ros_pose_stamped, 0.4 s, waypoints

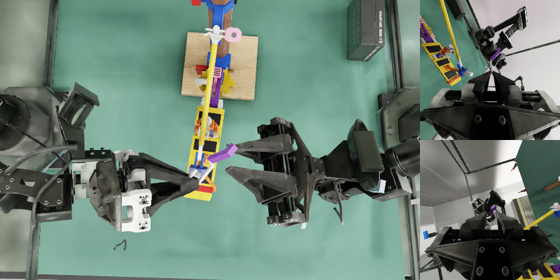R -103 -13 353, 12 81 58, 96 5 -27, 24. L -130 50 354, 10 -92 -37, -41 -38 83, 4. Camera -154 8 795, 17 3 -98, 1 -100 -3
right_pose: {position: {x: -0.1031, y: -0.0134, z: 0.3532}, orientation: {x: -0.394, y: -0.236, z: -0.566, w: 0.685}}
right_gripper: {position: 0.0236}
left_pose: {position: {x: -0.1298, y: 0.0504, z: 0.3543}, orientation: {x: 0.814, y: -0.149, z: 0.160, w: 0.539}}
left_gripper: {position: 0.0044}

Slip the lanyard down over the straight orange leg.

right_pose: {position: {x: -0.1030, y: -0.0136, z: 0.3529}, orientation: {x: -0.394, y: -0.236, z: -0.566, w: 0.684}}
right_gripper: {position: 0.0243}
left_pose: {position: {x: -0.1263, y: 0.0475, z: 0.3657}, orientation: {x: 0.807, y: -0.148, z: 0.165, w: 0.548}}
left_gripper: {position: 0.0037}
